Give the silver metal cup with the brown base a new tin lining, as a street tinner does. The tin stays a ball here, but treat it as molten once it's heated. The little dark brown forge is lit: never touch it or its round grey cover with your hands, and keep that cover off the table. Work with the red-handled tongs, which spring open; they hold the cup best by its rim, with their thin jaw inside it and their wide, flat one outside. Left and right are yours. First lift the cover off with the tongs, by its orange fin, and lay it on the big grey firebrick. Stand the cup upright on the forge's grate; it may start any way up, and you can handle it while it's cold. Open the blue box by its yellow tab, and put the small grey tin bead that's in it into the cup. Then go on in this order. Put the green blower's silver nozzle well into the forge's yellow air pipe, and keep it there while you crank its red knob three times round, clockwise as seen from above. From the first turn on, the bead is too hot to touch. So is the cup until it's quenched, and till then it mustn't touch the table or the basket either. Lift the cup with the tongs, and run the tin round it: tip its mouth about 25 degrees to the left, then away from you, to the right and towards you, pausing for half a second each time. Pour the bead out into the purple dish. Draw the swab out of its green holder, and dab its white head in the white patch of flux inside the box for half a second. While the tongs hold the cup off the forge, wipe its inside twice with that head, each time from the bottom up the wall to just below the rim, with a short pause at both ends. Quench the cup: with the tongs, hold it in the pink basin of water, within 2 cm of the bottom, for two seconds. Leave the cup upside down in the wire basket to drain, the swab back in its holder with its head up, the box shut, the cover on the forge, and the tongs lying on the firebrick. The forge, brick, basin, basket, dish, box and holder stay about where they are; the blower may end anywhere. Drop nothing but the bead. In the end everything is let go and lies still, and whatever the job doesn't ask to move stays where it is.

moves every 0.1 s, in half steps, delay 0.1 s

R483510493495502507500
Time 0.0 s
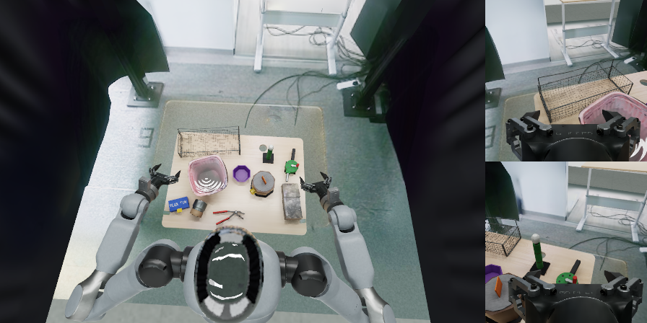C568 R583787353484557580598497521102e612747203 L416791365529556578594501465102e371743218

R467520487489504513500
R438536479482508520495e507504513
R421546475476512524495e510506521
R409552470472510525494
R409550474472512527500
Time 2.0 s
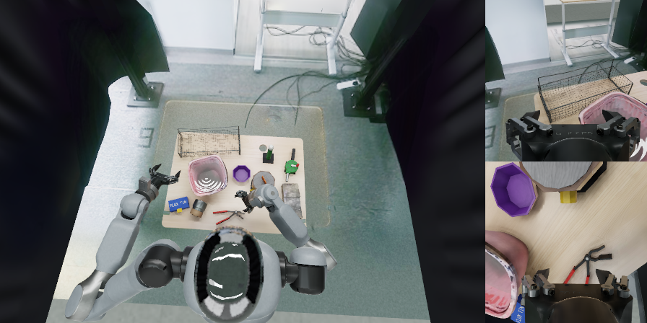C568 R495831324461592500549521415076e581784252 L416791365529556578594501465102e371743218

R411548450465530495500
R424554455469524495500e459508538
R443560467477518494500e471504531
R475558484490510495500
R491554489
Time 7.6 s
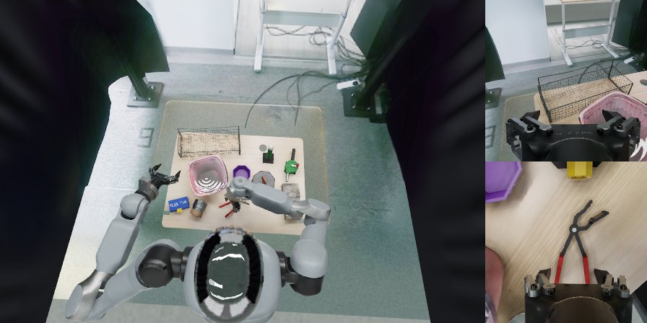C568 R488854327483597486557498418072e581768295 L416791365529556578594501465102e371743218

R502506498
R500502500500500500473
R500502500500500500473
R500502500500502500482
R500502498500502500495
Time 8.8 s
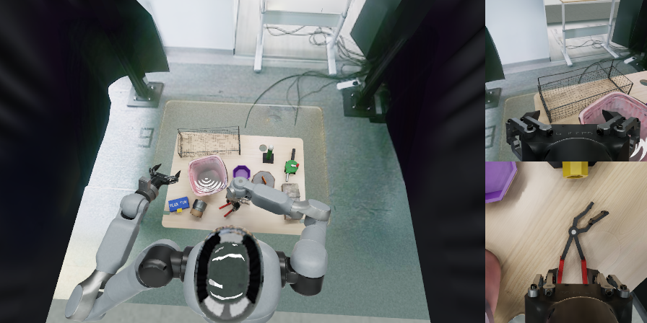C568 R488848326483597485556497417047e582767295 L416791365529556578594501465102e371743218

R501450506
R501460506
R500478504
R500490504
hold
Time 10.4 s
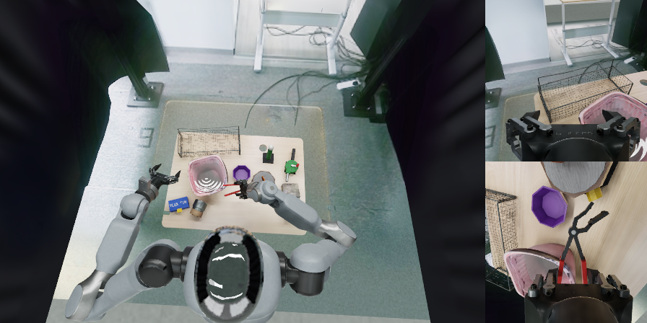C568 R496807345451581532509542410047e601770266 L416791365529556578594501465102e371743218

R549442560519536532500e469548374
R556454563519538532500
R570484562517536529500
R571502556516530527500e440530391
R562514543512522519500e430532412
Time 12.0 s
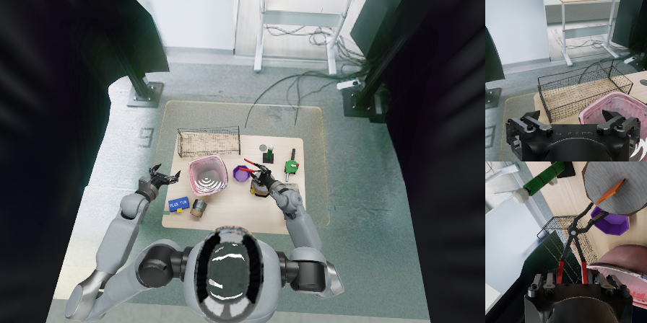C568 R517801365447551568459555427047e585781229 L416791365529556578594501465102e371743218

R502536500e462512481
R500524500e458514484
R500518500
R502518502
R502520500
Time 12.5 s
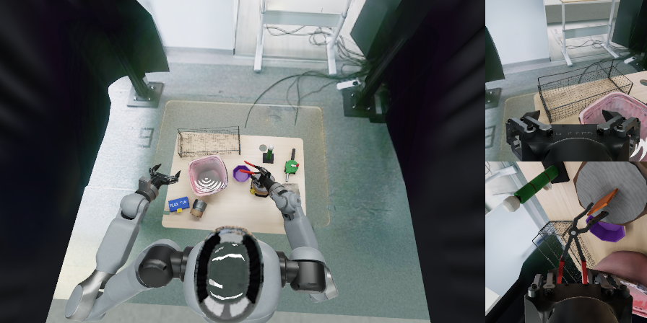C568 R517807365447551568459555427047e580783226 L416791365529556578594501465102e371743218

R500514500e481504492
R498512500e479506492
R500514500
R502516500
R502514500
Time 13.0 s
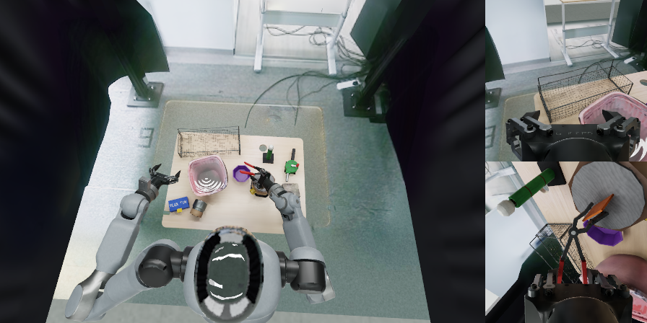C568 R517811365447551568459555427047e577783225 L416791365529556578594501465102e371743218

R500508500500502500460
R500504500500502500460
R498502500500500500465
R498502500500500500472
R498502500498500500472
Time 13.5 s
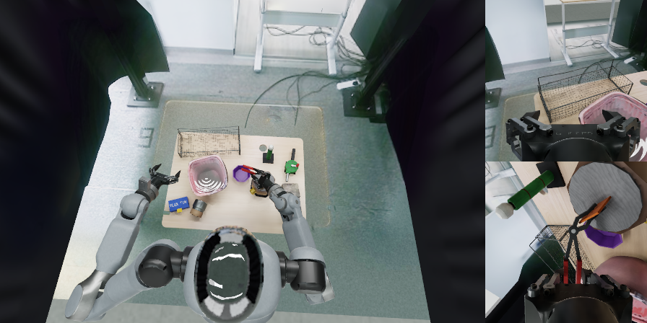C568 R517811365448551568459555428028e577783225 L416791365529556578594501465102e371743218

R500502500498500500472
hold
hold
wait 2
R500484498
R498466498
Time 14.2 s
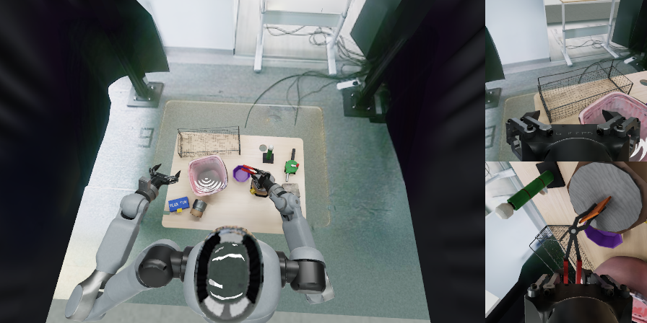C568 R517811365448552568459554427028e578783224 L416791365529556578594501465102e371743218

R519454492
R541450484500502498490
R574476469496504496490
R589492460494504499490e505480445
R600504453494504499490e495480438
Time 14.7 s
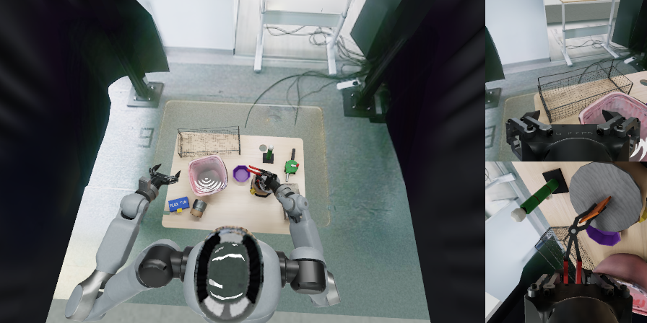C568 R532805357449555566458551425028e581779218 L416791365529556578594501465102e371743218

R598498455496502502490
R589504462500508502490
R580510469506514499490e450488438
R565528466508522499490e415490427
R568538470508534497490
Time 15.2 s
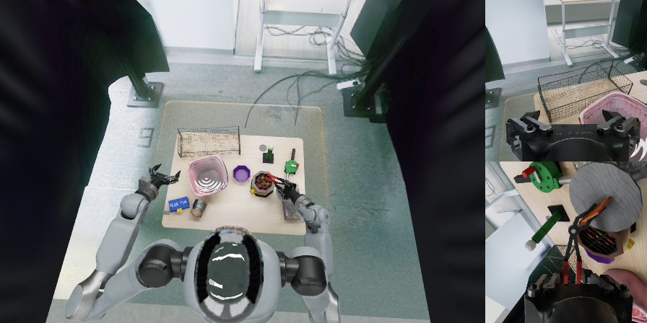C568 R551807349455553572450553431028e576775204 L416791365529556578594501465102e371743218

R554536469504526498490
R538524475504518500490
R523512488502510498490
R505506493e505492492
R502496502e512496499
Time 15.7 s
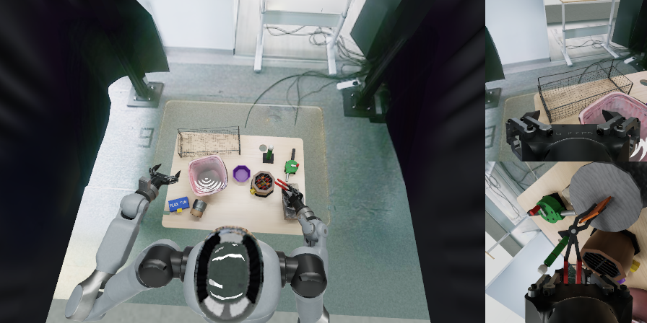C568 R560813344467552579441554440028e565772194 L416791365529556578594501465102e371743218

R498496502
R498496502
R500496502
R500496502
R500496502
R500496502
R500496500
hold
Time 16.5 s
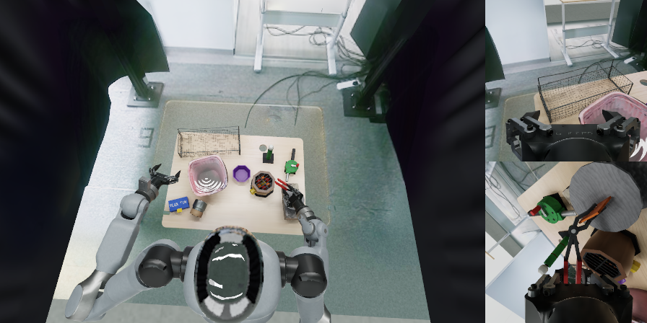C568 R560813344467552579441555440028e567771194 L416791365529556578594501465102e371743218

hold
hold
R498510500502498498490
R496520500
R494526497498496498490
R494522497e522494500
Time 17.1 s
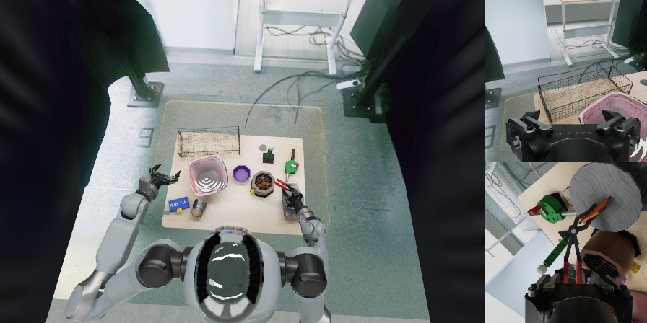C568 R559815344467552579443556440028e568771194 L416791365529556578594501465102e371743218

R496514500e522494500
R498516498498498498490
R500516498
R500516500
R498514500
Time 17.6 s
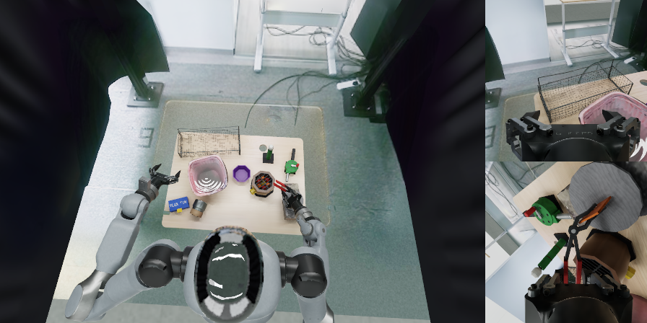C568 R559818344466553578445556438028e570770194 L416791365529556578594501465102e371743218

R498508500500500500519
R500504500500500500519
R500502500500500500516
hold
hold
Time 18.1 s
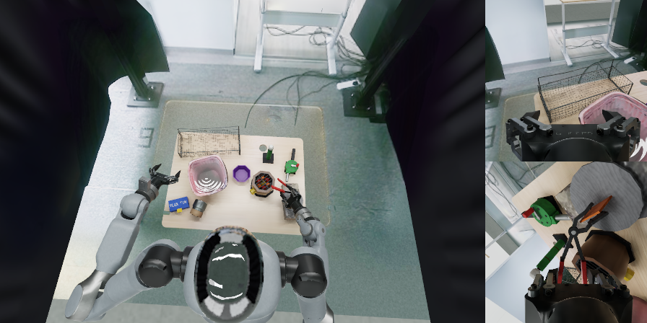C568 R559819344466553578445556438047e570770194 L416791365529556578594501465102e371744218

hold
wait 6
R500480500 L512518497494496499500
R500460500 L524536496490492497500
R498440500 L554554499485490491500e486510543
R496432498498498498500 L573568504480486484500e486520564
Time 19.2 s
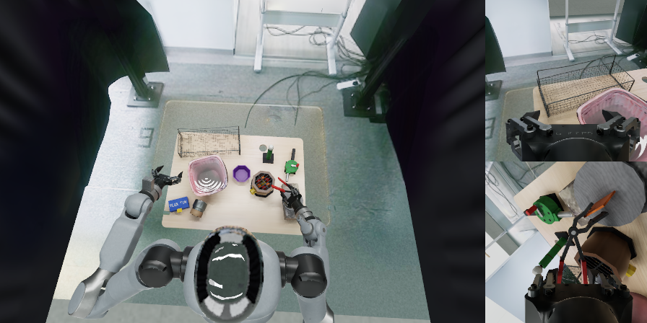C568 R558812344466554577445555438048e573770195 L423800365526562574596493473102e370746226

R477454490489488491500 L581564489475490490500
R462478483483480485500 L584556477472494496500
R444504477474470482500 L581536463470502503500e457472602
R433518472470462481500e569518576 L566534448467506511500e446444619
R429526470470460481500e566520591 L544528448471508515500
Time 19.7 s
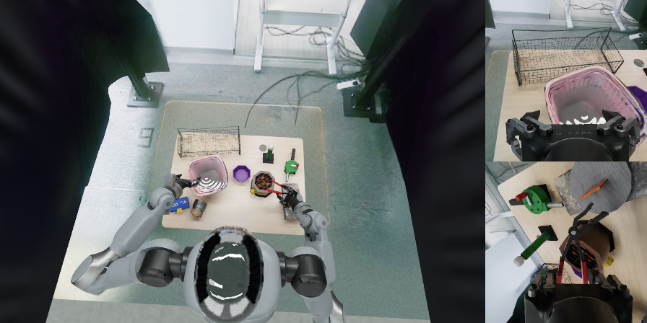C568 R548812338460572557466546418048e584771204 L439813356522579557597487479102e366746244

R431534468470462481500 L535526445473510514500
R436550461470460477500 L524522448474508518495e484462596
R442564455470460477500 L516520448476510520495e492464595
R450572454476458476500e559490605 L509522447476512520500
R456578454480456476500e553484606 L507526439474510522500
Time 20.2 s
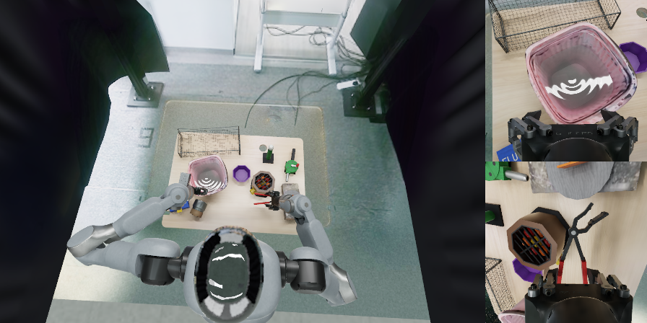C568 R531825327463590521507525403048e596775229 L445820341512594533596497474098e363739269

R468576453480452476500 L501526442474510524500
R468570457482450479500 L501528440472510523500e523494582
R467564465484452481500e500500594 L493540446474510524500
R465562463482452483500e497498599 L487554449476510524500
R480560476487462487500 L489556465485506515500
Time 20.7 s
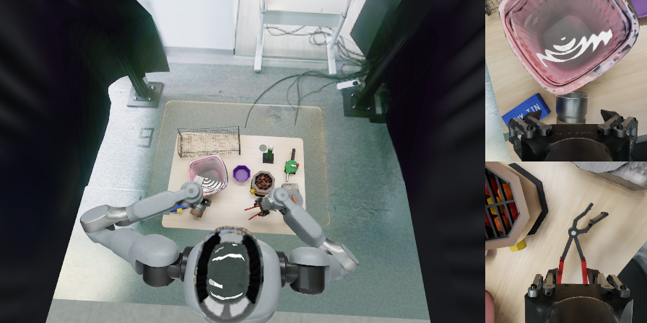C568 R522843317478597492552504415048e601774251 L444829324493599508593510464098e368738286

R484560483491476493500 L487550489495502507500
R495552488495488494500e503492534 L492528497e502484520
R497542494e515484531 L496508498e500476524
R508524501 L497498506
R508510497
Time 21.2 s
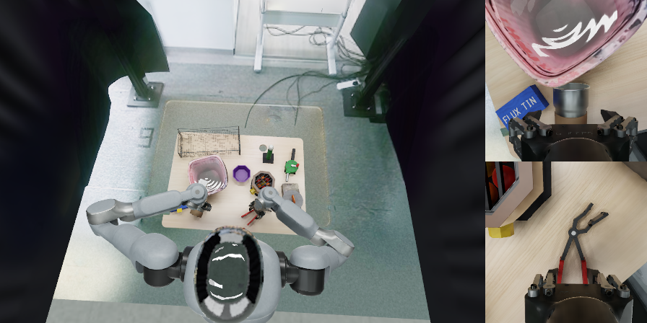C568 R519854315483598486561500421048e600773261 L443835323490599506592511463098e370738291

R504502498498500500524
R504500498498500500524
R504500500500502500515
hold
hold
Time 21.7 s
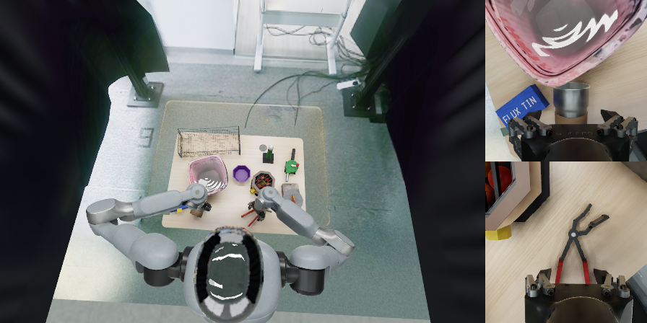C568 R520854315483597486561500421071e600773262 L443835323490599506592511463098e370738291

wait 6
L498518502
L499536506500498500500
L496544500
L496538498e508490521
L496530496e506482528
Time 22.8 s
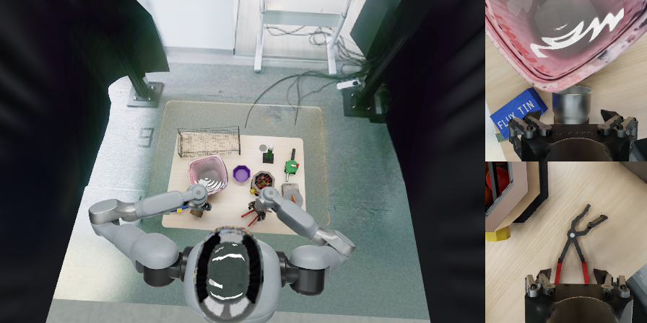C568 R520854315483598486561499421071e600773261 L442843323490599505593511464098e371739292

L494518505
L498516502
L500514502
L498516498e506482526
L498516496e509476531
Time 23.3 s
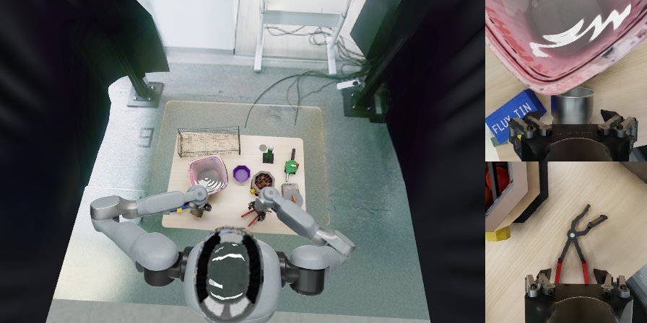C568 R520854315483598486561499421071e600773261 L442847324490599506593511464098e372737296

L496514502
L500512500
L500506500500500502460
L500504498500500500460e505492512
L502502496498500500469e503492510
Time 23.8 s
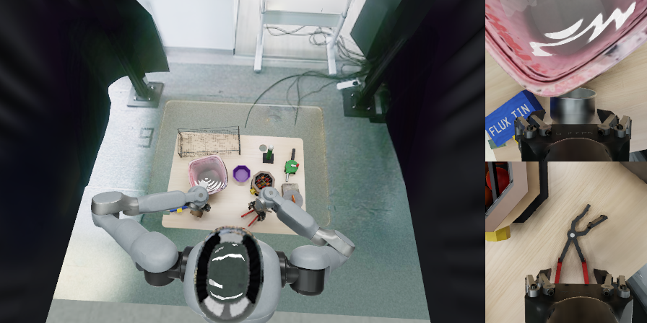C568 R520854315483598486561499421071e600773261 L442849324490599506593512464074e373735299

L500500500500500500483
L502500502500502500483
L500500500500500500483
hold
hold
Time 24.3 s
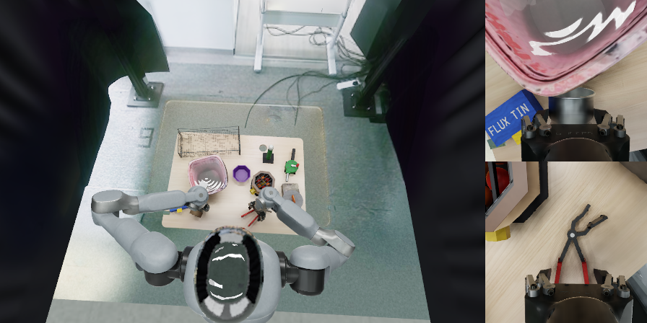C568 R520853315483597486561499420071e602771263 L441849324489599505593512465074e373732300

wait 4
R500478500 L502480496
R500458500 L501460494
R505444508506490501500e535464529 L521446488502496498490
R511440511512480503500e549450532 L538442477505494493490e499472514
R529458515522464502500 L569454458511492487490e508488517
R531478513529454506500 L585466444513490487490
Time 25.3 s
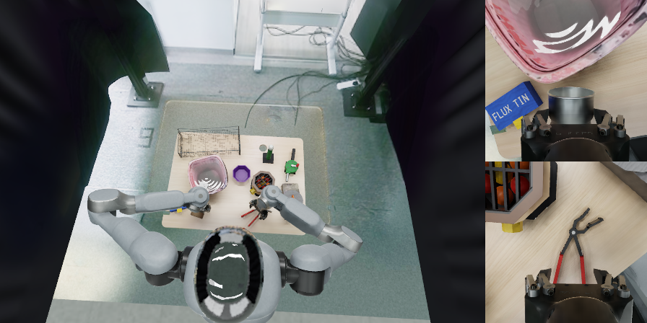C568 R522842317482598492572507431071e609764264 L448838320492599510595510472074e373731300

R539488509528452504494 L602462455518500480490
R539488507530452503494e561434481 L607454479524508474490
R537488507530452501491e556432479 L601450505527516469490
R543488506530452499494 L599448527531522467490
R539486509530452499492 L588452546531524467490
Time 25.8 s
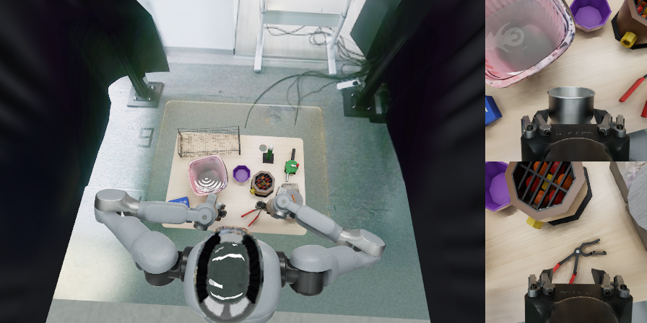C568 R530838321478597512593525474061e623749259 L474826320517593533593495465074e375734301

R541488508530454495495 L585456553531524467490
R539488513530454495492 L580464561533522469490e488506479
R539488515530452493494 L580470563536520471490e494516482
R542488522529452489492 L576478570538516471490
R539486529527454490494 L580482569538516471490
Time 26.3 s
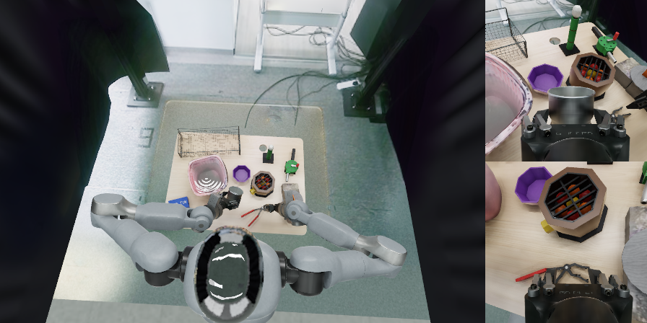C568 R538834326473592529595520525050e631735253 L498815337552567554580484443074e375737298

R542486539525454488492 L582494565540512474490
R546488544525452486494 L584500567544508474490
R545486556525452484500 L589512556544504476490e571592504
R548486562521454482500 L589522556546498480490e588606496
R543484575518454480500 L582528545543494482490
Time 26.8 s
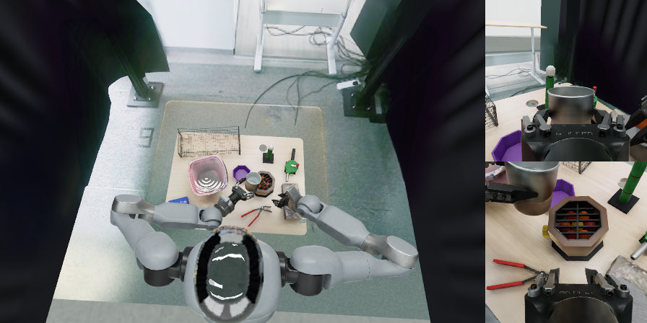C568 R546829336467587536574500568042e634727254 L523812353568525569573491432074e388752300

R543484583518452478500 L572532542539494487490
R536484589516452477500e493494559 L543544528524496494490
R536486593514452477500e490494569 L516550517512496501490
R533486598512452477500 L501544510506498501490e518526478
R537490597510452475500 L502536500e510522477
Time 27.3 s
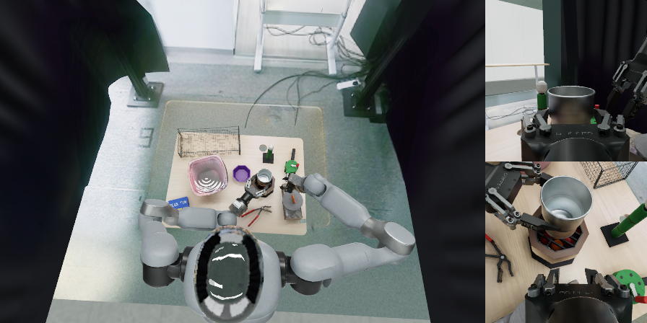C568 R555826356469589532532478592042e631725267 L534820359567505574574500433074e405767299

R531490596510452475500 L496520502
R530492594510454473500 L500504502
R529496584508452473500
R527500578508452473500 L504498500
R530504572510454473500 L504498500500500500523
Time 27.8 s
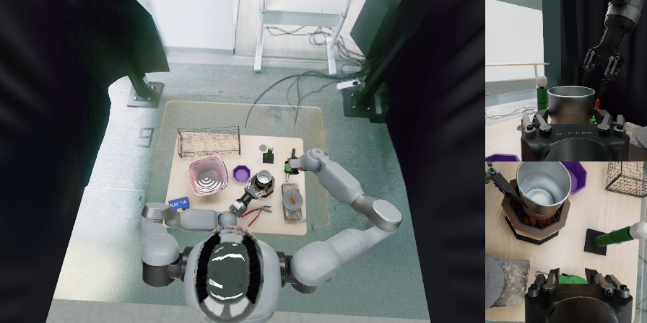C568 R562825376477594527481469593042e624724286 L534823359567505574574500433074e406770297

R526506564510452473500 L502498500500500500523
R527508554509452471500e470502545 L500500500500500500519
R526510546509452471500e475504534 L500500500500500500506e495506486
R523512536510454473500 Le495506486
R523514532512454473500 L496504498
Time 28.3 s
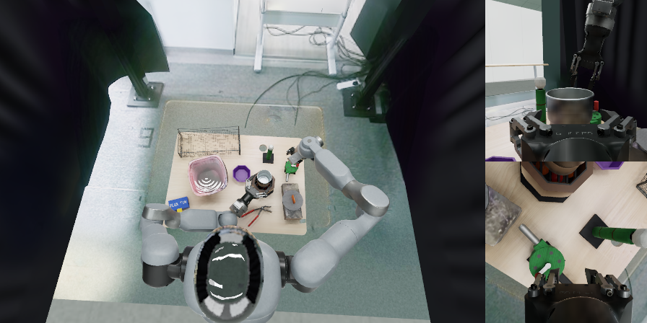C568 R570828388490596528434473570042e618723297 L534822359567505574574500433096e406770296

R522514526511452471500 L498502498
R522514522511454471500
R522512520509454471500
R524514518509452469500
R518522523508460475500
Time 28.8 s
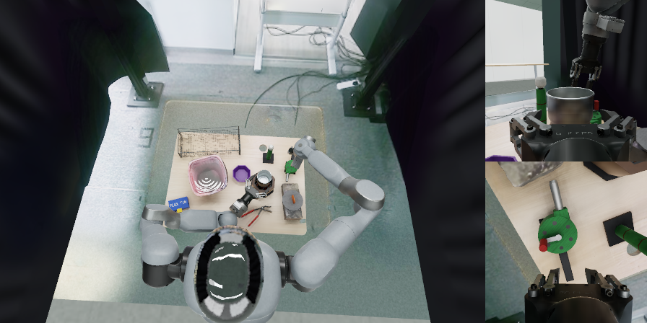C568 R578832394502593536406490531042e615722301 L534822359567505574574500433096e406771295

R514532521504468482500
R512540523503482488500
R510548519499496494500 Le495504488
R505530510 Le495504488
R502508504e496512498
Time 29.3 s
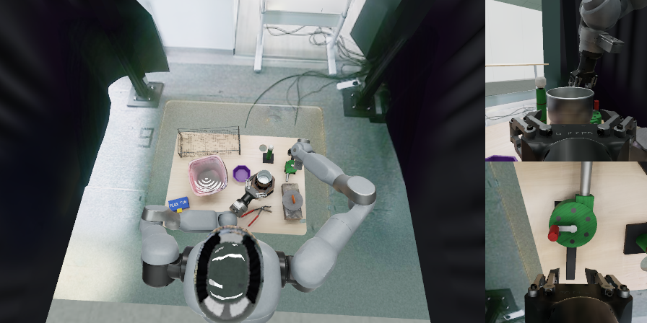C568 R580841398505592538402498517042e611724305 L534822359567505574575500433096e405771294

R502500504e502508496
hold
R504500502
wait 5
R501512506 L493484493
R503522510500502500500 L485466485
